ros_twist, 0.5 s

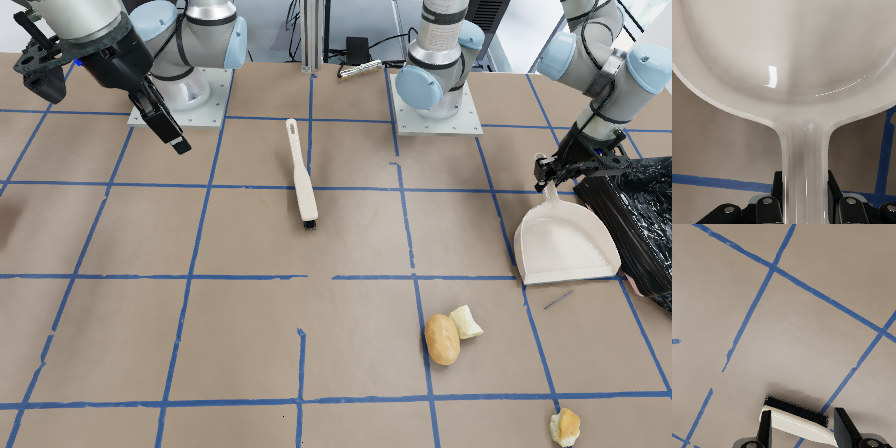R 439 -198 300, 5 22 -97, -86 -48 -16, 45. L 348 567 75, 7 1 -100, 10 -99 0, 30. Camera 818 18 705, -49 6 -87, 2 100 6

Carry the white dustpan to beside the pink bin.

right_twist: {linear: {x: 0.000, y: 0.000, z: 0.000}, angular: {x: 0.00, y: 0.00, z: 0.00}}
right_gripper: {position: 0.045}
left_twist: {linear: {x: 0.001, y: 0.000, z: 0.001}, angular: {x: 0.00, y: 0.00, z: 0.00}}
left_gripper: {position: 0.005}
